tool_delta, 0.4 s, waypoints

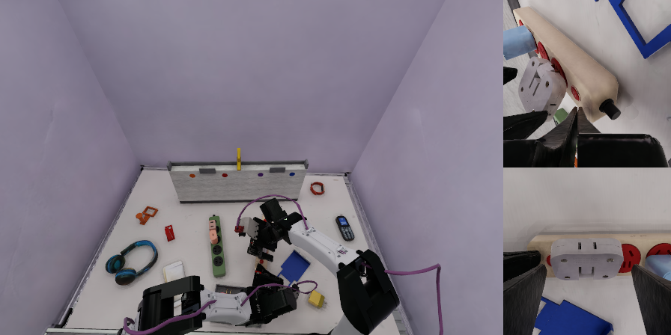R 59 797 349, -49 86 12, 16 -5 99, 79. L 59 836 286, 21 53 82, -14 85 -51, 0. Camera 880, 2 72 69, 100 -3 0

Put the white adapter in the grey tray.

R488498518504496503501 L503508503498501500500
